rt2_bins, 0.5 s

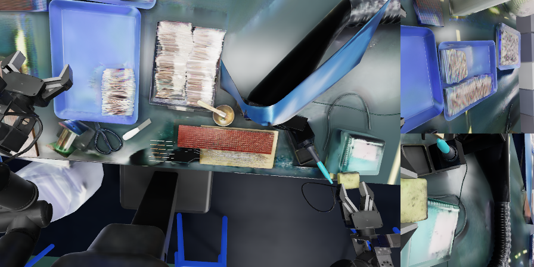R 142 -645 132, 81 15 -57, 18 -98 0, 56. L 457 209 192, 79 -17 -59, -20 -98 2, 107. Camera 447 -154 797, -25 -2 -97, 7 -100 1

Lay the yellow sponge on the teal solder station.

0 146 113 127 128 126 126 125 128 128 128 128 128 128 0
